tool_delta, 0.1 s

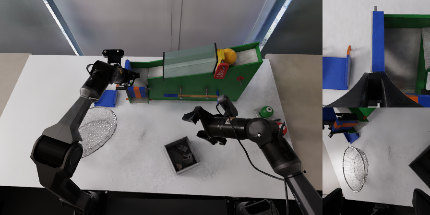R 94 593 237, -63 70 33, 59 71 -39, 82. L -175 647 482, 2 84 55, 100 0 -3, 14. Camera 875, -2 89 46, 100 2 0

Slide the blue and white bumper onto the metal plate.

R500500500500500500501 L494501510500500501486
